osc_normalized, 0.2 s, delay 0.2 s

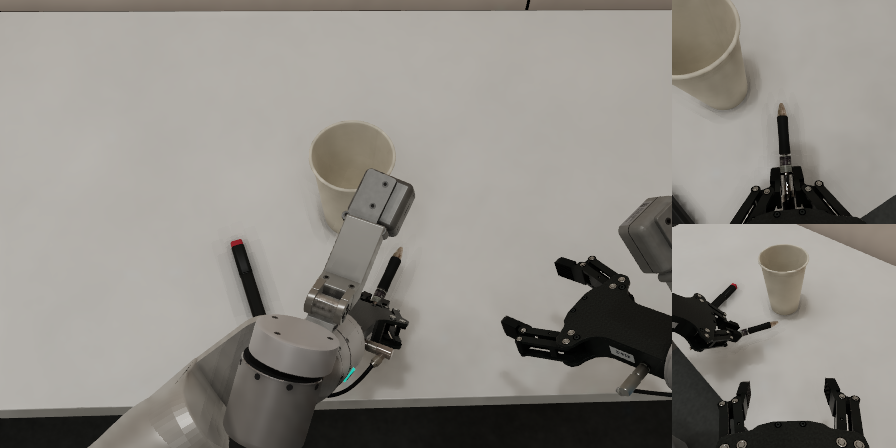R 428 -165 118, 55 67 -50, 77 -63 -1, 72. L 445 -16 50, 60 -23 -76, -34 -94 1, 11. Camera 61 -15 854, 51 4 -86, 7 -100 -1

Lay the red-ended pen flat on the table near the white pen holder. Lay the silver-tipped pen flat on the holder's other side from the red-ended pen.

[-0.002, -0.096, 0.020, 0.027, -0.020, 0.027, -0.99, 0.019, -0.108, -0.016, -0.007, -0.009, -0.007, 1.00]
